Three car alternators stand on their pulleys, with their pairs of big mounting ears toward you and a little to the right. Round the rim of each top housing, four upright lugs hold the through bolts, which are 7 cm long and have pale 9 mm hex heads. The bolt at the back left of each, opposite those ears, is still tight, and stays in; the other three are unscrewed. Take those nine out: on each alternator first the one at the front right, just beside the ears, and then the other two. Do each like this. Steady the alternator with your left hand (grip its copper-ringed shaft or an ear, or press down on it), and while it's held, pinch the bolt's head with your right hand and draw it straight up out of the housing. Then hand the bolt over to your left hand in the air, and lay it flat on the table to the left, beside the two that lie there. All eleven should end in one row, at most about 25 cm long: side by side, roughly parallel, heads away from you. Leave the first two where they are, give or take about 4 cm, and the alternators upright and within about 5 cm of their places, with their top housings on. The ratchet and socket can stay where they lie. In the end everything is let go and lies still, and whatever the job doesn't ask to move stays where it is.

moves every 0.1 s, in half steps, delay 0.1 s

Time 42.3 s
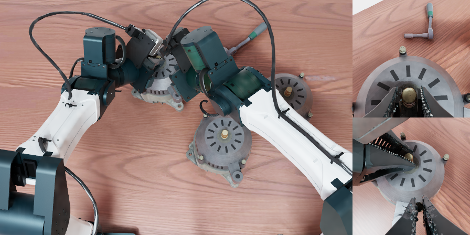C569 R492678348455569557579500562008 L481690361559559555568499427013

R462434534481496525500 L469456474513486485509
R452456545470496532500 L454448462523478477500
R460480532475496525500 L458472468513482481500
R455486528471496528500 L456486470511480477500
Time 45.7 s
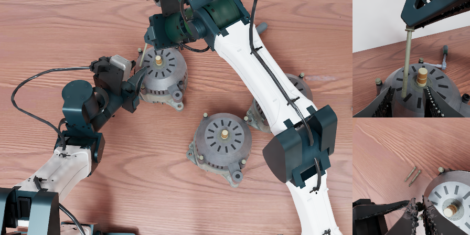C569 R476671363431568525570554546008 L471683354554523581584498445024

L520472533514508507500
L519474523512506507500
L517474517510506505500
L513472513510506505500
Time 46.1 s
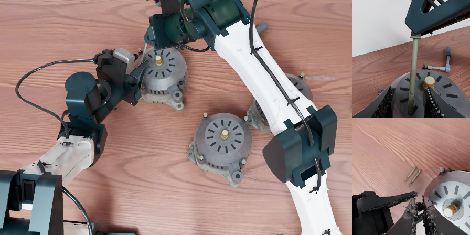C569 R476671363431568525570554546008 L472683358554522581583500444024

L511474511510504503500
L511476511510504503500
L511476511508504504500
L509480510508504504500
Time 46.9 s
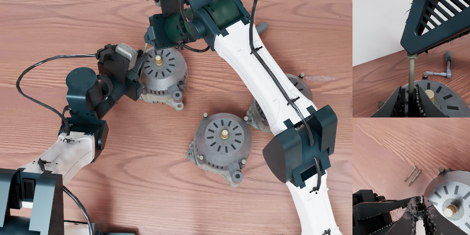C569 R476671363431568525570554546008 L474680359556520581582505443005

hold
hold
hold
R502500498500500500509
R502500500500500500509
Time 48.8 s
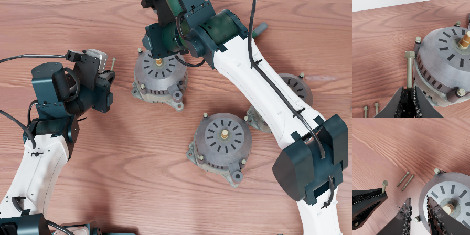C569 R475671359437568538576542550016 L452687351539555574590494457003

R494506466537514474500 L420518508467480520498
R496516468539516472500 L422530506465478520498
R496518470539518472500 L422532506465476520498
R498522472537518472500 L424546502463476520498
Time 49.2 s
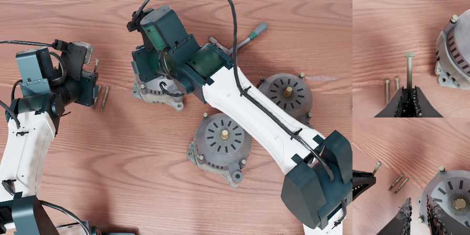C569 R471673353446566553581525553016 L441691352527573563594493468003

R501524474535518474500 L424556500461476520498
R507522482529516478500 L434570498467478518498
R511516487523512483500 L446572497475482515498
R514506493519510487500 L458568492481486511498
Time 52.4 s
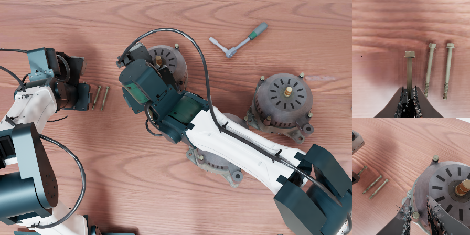C569 R470682347462558572588499547016 L427719351507592539599499486003

L507528514
L507522510
L509518510
L509512510
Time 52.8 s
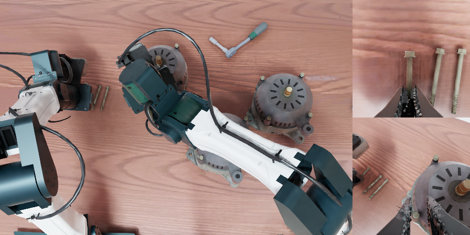C569 R470682347462558572588499547016 L426724353506592540599499488003

L508512508
L510514507
L510516507
L512514505
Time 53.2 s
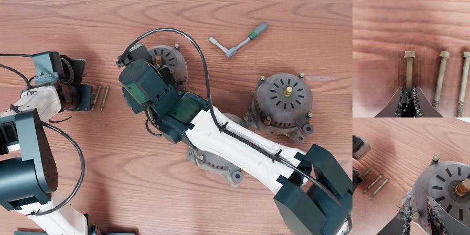C569 R470682347462558572588499547016 L426726354506591540599499488003

L512506505
L512502505
L512500507
L512498507
L512500505
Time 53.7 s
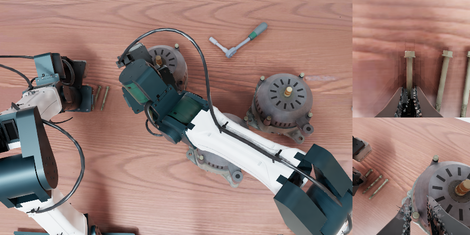C569 R470682347462558572588499547016 L426727354506592540599499489003

L508498506
L504500502
hold
hold
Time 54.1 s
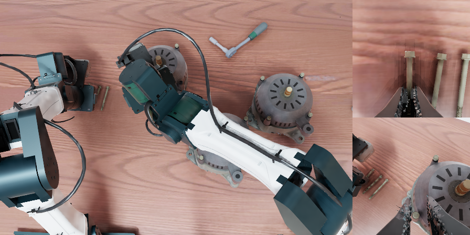C569 R470682347462558572588499547016 L427727354506591540599499487003

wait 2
L500500500498500500514
L500500500498500500513
L500500502500500500509
hold
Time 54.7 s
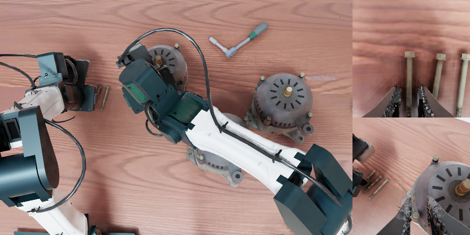C569 R470682347462558572588499547016 L427728354506591540599499487015

hold
hold
L500468502
L500438502
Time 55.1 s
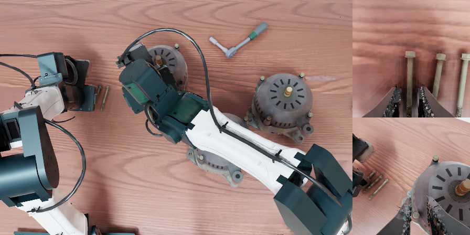C569 R470682347462558572588499547016 L427728354506592540599499487015

L498436508
L497410522512502503500
L497394526514502503500
L499380524514504503500
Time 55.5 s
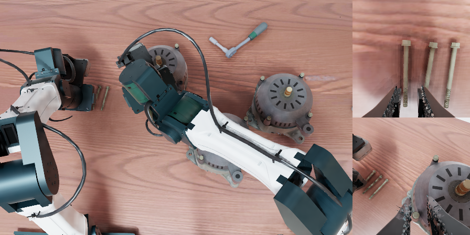C569 R470682347462558572588499547016 L428722351507594534599497487015

L500394528516504503500
L510398528516514501500
L523400523514526499500
L531394524518534497500
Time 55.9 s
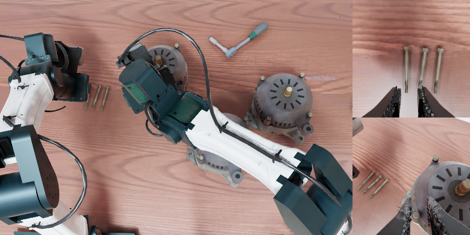C569 R470682347462558572588499547016 L428710353508594535599497486015

L544386532522544493500
L554388531524552491500
L560398531524558491500
L564408529523562489500
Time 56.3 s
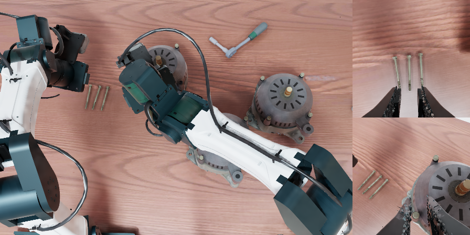C569 R470682347462558572588499547016 L434698355517592535595495468015

L564422527521562489493
L564436529519564487493
L565452525515564487500
L563456525517564487500
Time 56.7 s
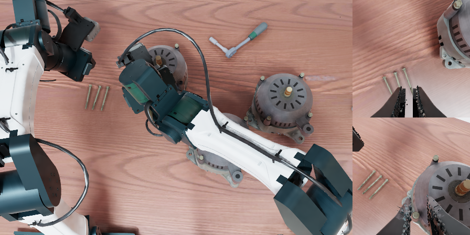C569 R470682347462558572588499547016 L442688359531589534582493443006

R500502500 L565458525519564487500
R500506500 L565458525519564485500
R498512498 L565464525519562485500
R498518498 L567466524519562485500
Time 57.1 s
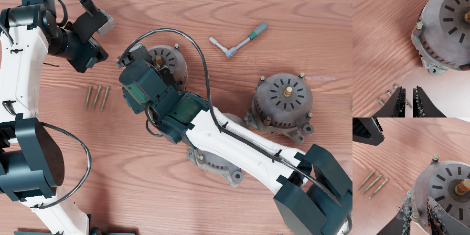C569 R470683347463558572588499547016 L449684361543587526564491424006

R498526496 L571472522519562485500
R498532496 L575476522521562483500
R498532498 L577486520521558483500
R500528500 L573492516519552485500
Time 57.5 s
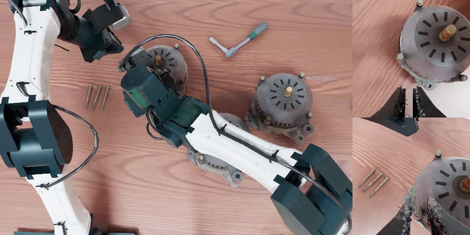C569 R469685346462557572588499548016 L461683365554583514536493407006

R500528502 L565494513515544485500
R500526502 L545488510513530487500
R500522502 L536490508511522487500
R500522502 L532490506509516489500
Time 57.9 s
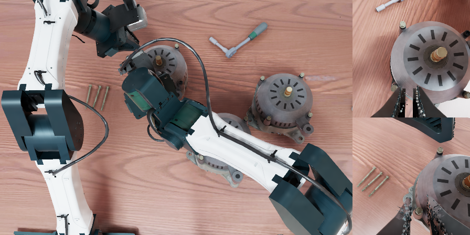C569 R469687346461557572588499548016 L469685366559581506518495402006

R500522502 L532494504507514490500
R498520502 L530496504507514490500
R498520504 L526494503505512490500
R500520502 L526494505505510490500
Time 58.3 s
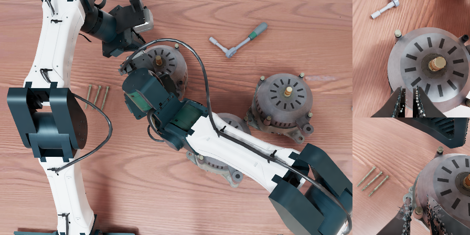C569 R469687346461557572588499548016 L472686366560580504511496401006

R500520504 L526494505505510490500
R500516502 L526492507507510490500
R502510502 L520490507508508492500
R502504502 L515486509508506492500
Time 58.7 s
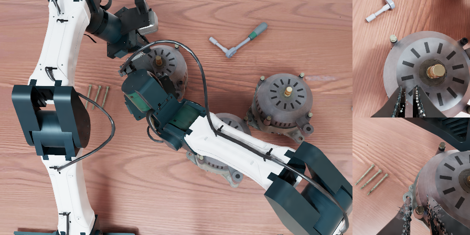C569 R469689346462558572588499548016 L475688366560580501508496400006

L513484509508506492500
L511486509508504492500
L510486505506504492500
L510486505506504492500
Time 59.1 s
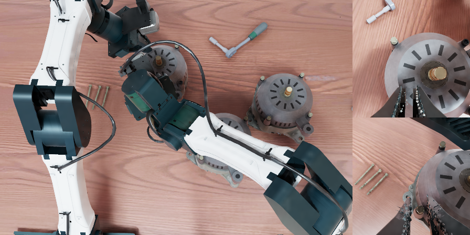C569 R469690346462558572588499548016 L475687366561579502507496400006

L508488506506504492500
L506492504504502494500
L504496502
hold
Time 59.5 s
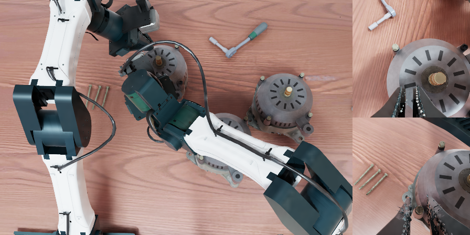C569 R469690346462558572588499547016 L477686367563578502506498400006

hold
hold
hold
R500502500 L504508500
R500506500 L510518499
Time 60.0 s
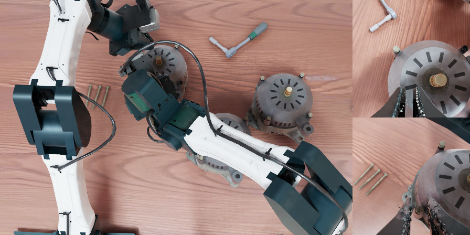C569 R469690346462558572588499547016 L477686367564577502505499400006

R500510500 L514526495
R500512500 L515530487492500502500
R500512500 L511524487492498502500
R500512500 L505522490492496502500
